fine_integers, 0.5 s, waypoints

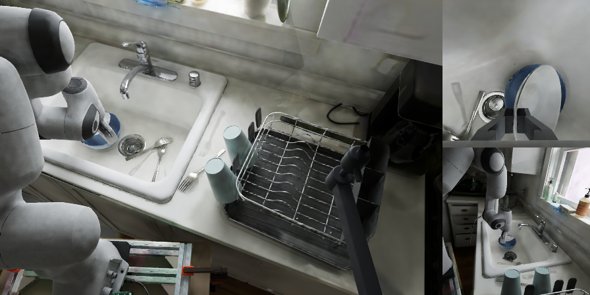R 479 125 -38, 14 13 -98, 65 74 19, 4. Camera -113 -349 848, 51 2 -86, 4 -100 0
47918,12548,-3834,10799,28481,2653,393

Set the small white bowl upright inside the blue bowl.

50044,13203,-6542,10647,28347,3332,0
